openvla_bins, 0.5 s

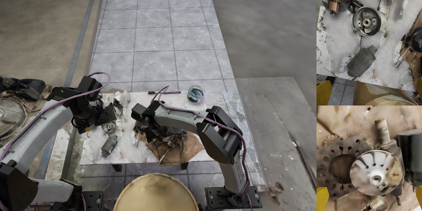R 29 131 863, 24 37 90, 93 -34 -11, 94. L -231 73 764, 9 38 92, 92 -38 6, 91. Camera 846, -2 -57 -82

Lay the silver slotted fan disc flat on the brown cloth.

131 131 136 128 128 128 255 128 127 128 129 128 128 245
